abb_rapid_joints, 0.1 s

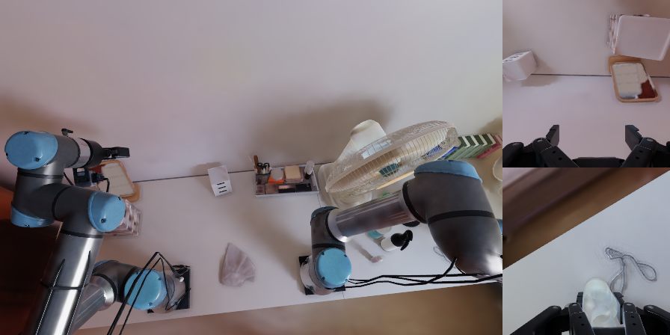R joints -11 -64 102 -128 -90 -71, 20 -918 57, 0 -1 -100, 50 87 -1, 43. L joints 72 -126 112 -104 -81 -17, 377 366 437, 49 0 -87, -2 100 -1, 88. Camera -83 -45 1099, 49 -3 -87, -10 -99 -2
T_ROB_R: MoveAbsJ [-10.5,-63.9,101.8,-128.4,-89.9,-70.5], vmax, fine, tool0;
T_ROB_R: g_MoveTo 42.8;
T_ROB_L: MoveAbsJ [72.4,-126.2,111.8,-103.8,-81.5,-16.5], vmax, fine, tool0;
T_ROB_L: g_MoveTo 87.6;

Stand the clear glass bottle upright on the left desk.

T_ROB_R: MoveAbsJ [-10.6,-67.0,101.9,-124.6,-90.1,-70.7], vmax, fine, tool0;
T_ROB_R: g_MoveTo 2.4;
